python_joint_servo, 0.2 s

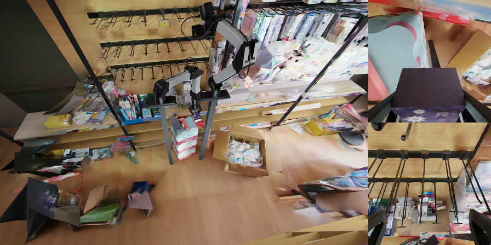R joints 24 53 66 -49 20 13, 274 -132 806, 83 -1 -55, 0 -100 2, 98. L joints -57 183 95 -1 8 -65, 173 -115 121, -12 -8 -99, 16 -99 6, 67. Camera -742 163 1234, 59 -11 -80, -18 -98 0
right.servo_j([0.414, 0.924, 1.145, -0.849, 0.343, 0.224])
right.gripper.move(0.098)
left.servo_j([-0.988, 3.197, 1.650, -0.019, 0.145, -1.140])
left.gripper.move(0.067)

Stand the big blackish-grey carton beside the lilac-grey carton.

left.servo_j([-1.018, 3.090, 1.483, 0.154, -0.086, -1.189])
left.gripper.move(0.062)
